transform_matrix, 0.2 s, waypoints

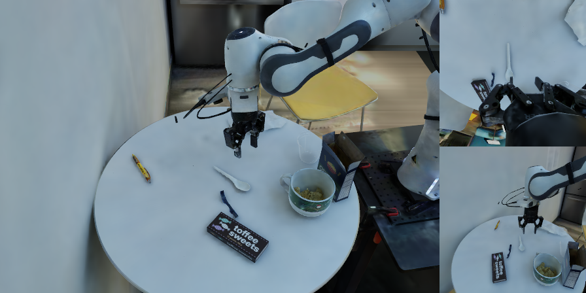R 612 -24 100, -4 17 -99, -84 -54 -6, 63. Camera 847 787 922, -14 -71 -69, -98 18 1
matrix: 0.539 -0.842 -0.039 0.612 -0.827 -0.537 0.165 -0.024 -0.160 -0.057 -0.985 0.100; gripper: 0.063

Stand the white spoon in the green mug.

matrix: 0.572 -0.820 -0.016 0.662 -0.819 -0.573 0.034 -0.030 -0.037 -0.007 -0.999 0.081; gripper: 0.062
